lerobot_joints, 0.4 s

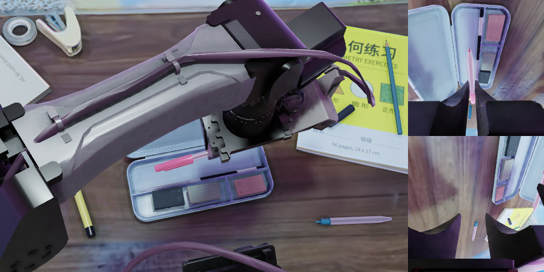R joints 87 80 51 -47 26 -18, 97 -79 87, 45 19 -87, 87 15 48, 39. L joints -57 133 127 -78 0 19, 251 -52 93, 5 -7 -100, -97 -25 -3, 8. Camera 1 11 699, 41 -7 -91, -4 -100 6
{"right_j1.pos": 86.7, "right_j2.pos": 79.7, "right_j3.pos": 50.6, "right_j4.pos": -47.2, "right_j5.pos": 26.1, "right_j6.pos": -17.8, "right_grip.pos": 44, "left_j1.pos": -57.1, "left_j2.pos": 133.2, "left_j3.pos": 126.6, "left_j4.pos": -78.1, "left_j5.pos": -0.1, "left_j6.pos": 19.0, "left_grip.pos": 9}

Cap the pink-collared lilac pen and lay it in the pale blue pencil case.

{"right_j1.pos": 73.0, "right_j2.pos": 65.6, "right_j3.pos": 39.7, "right_j4.pos": -46.0, "right_j5.pos": 12.2, "right_j6.pos": -27.1, "right_grip.pos": 46, "left_j1.pos": -57.1, "left_j2.pos": 138.1, "left_j3.pos": 131.4, "left_j4.pos": -79.7, "left_j5.pos": -4.2, "left_j6.pos": 21.3, "left_grip.pos": 0}
